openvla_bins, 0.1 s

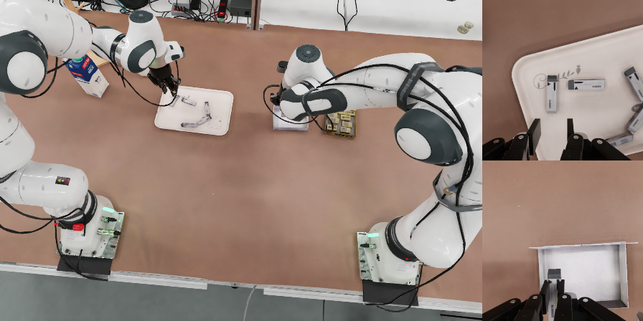R 169 -211 1183, -2 26 97, 100 8 0, 14. L -288 -276 1198, 3 43 90, 93 31 -18, 34. Camera 1085, 2 -41 -91

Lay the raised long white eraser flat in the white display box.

128 129 129 128 129 128 1 127 128 129 129 127 128 98
